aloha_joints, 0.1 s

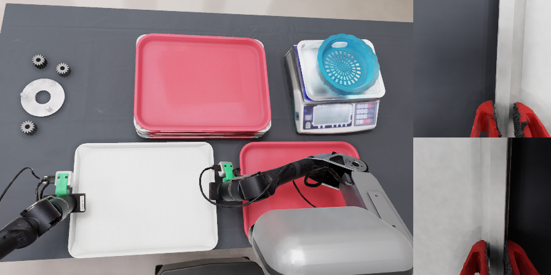R joints 7 168 -58 -43 -87 109, 266 48 39, 7 27 -96, -2 -96 -27, 8. L joints -2 92 -54 43 48 -53, 275 484 38, 27 0 -96, -2 -100 0, 10. Camera 183 206 1010, 27 -14 -95, -7 -99 13
[-0.039, 1.598, -0.948, 0.746, 0.843, -0.929, 0.10, 0.114, 2.925, -1.017, -0.751, -1.524, 1.894, 0.08]

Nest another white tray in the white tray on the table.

[-0.031, 1.599, -0.952, 0.752, 0.836, -0.932, 0.26, 0.106, 2.924, -1.024, -0.757, -1.522, 1.887, 0.26]
